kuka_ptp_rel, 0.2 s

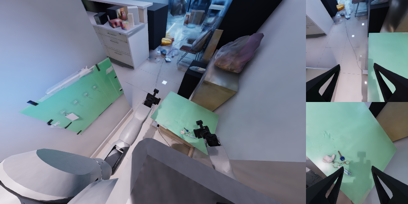R joints 9 -28 20 102 9 -45 19, 492 -199 149, 56 16 -81, 60 -75 26, 71. L joints -5 9 -1 -97 0 41 -1, 602 287 215, 78 9 -62, -2 -99 -16, 89. Torso joints -248. Base. Head 25 57. Camera 129 79 933, 49 23 -84, 43 -90 0

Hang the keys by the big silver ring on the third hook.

R: PTP_REL {A1 -2.67, A2 -4.82, A3 7.64, A4 -0.01, A5 3.41, A6 -1.07, A7 5.49}
R: GRIP(62.9)
